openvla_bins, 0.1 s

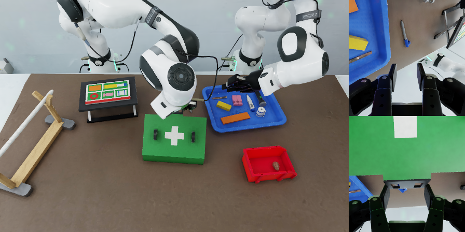R 8 -32 904, -1 19 98, -100 -9 1, 56. L 212 -113 933, -69 12 71, -72 -25 -65, 34. Camera 847, 1 -60 -80

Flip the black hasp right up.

128 128 128 128 128 128 48 128 128 128 128 128 128 98
